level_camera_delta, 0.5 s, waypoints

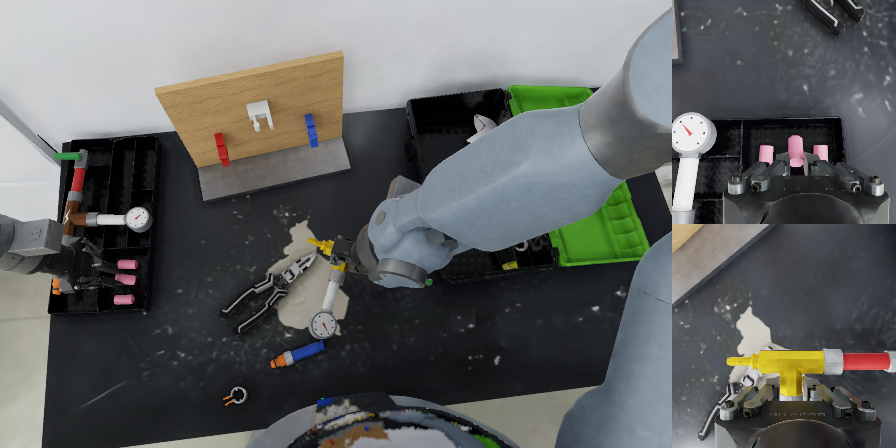R 9 848 232, -28 95 13, 91 31 -28, 24. L -391 900 220, 34 94 0, 3 -1 -100, 16. Camera 940, 0 94 34, 100 0 0

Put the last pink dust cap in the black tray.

R500500500500500500476 L498511500500500500484
